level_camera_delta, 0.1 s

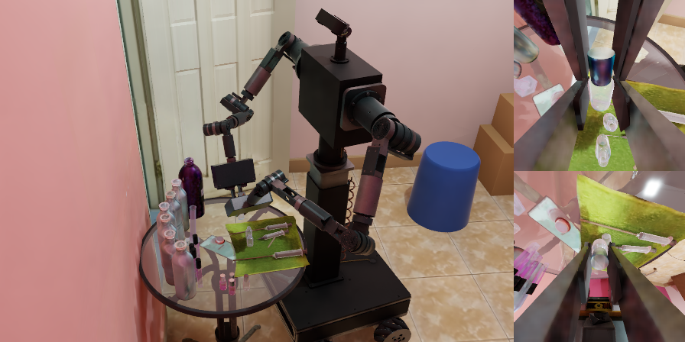R -68 1177 1512, 16 88 -45, 91 5 41, 16. L -60 1206 1494, -28 79 55, 91 3 41, 22. Camera 1303, 0 56 83, 100 0 0

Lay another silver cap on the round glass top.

R500501500498490505494 L500500500500500500489
